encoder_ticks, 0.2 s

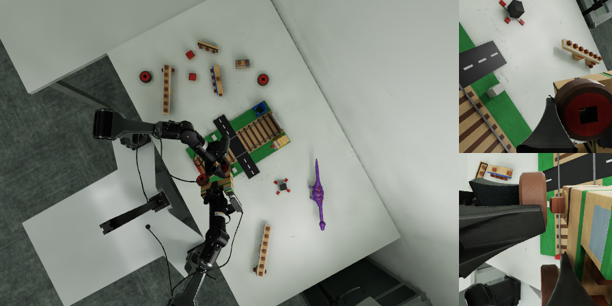R joints 34 69 -43 41 35 11, 215 -57 189, 31 66 -69, 4 -73 -68, 31. L joints -32 84 -60 -56 41 26, 268 -8 211, 20 -77 -60, -48 -61 62, 51. Camera 294 -5 1331, 2 4 -100, 88 -47 0
2432,2833,1557,2520,2441,2174,31,1688,3004,1362,1413,2511,2349,51

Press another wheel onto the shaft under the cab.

2432,2833,1557,2520,2441,2174,0,1690,3006,1359,1420,2522,2341,11
